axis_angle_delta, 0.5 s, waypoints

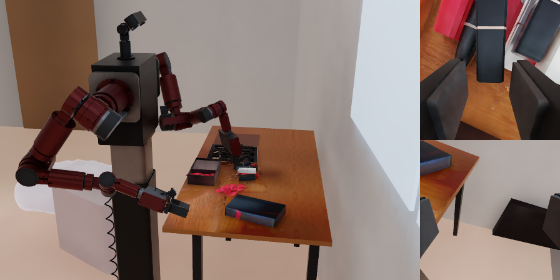R 296 -440 126, 94 -1 -34, 10 -95 31, 78. L 434 162 56, 24 11 -97, 41 -91 0, 30. Camera 523 -1775 867, -10 93 -34, 99 11 0

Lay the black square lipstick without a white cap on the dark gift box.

left position: 0.0 0.0 -1.7; rotation: 0.04 -0.03 -1.00 0.5; gripper: 2.9
